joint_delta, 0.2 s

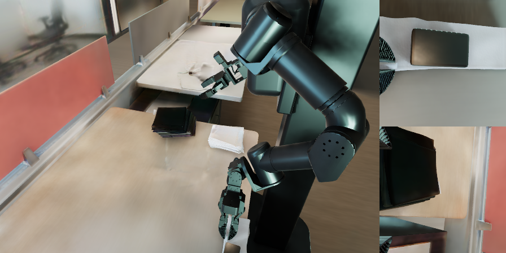R joints 58 -15 -4 -143 -10 25 -1, 271 -230 215, 80 13 -58, 17 -99 2, 105. L joints 55 25 -11 -114 92 -33 56, 7 373 22, -1 34 -94, 100 1 0, 9. Camera -15 894 849, 23 -77 -59, -96 -29 0

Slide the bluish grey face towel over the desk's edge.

L500500500500500500500516
